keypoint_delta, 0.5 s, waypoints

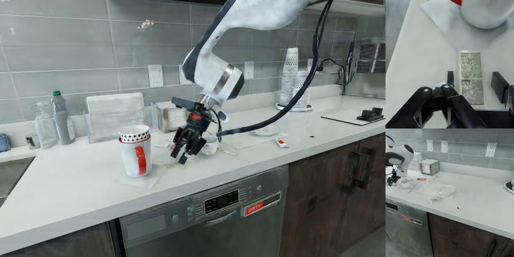R -59 289 584, -52 78 -35, -55 0 83, 52. Camera 310, -1 31 95, 100 4 0

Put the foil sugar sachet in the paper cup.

R500515500498499504504499496
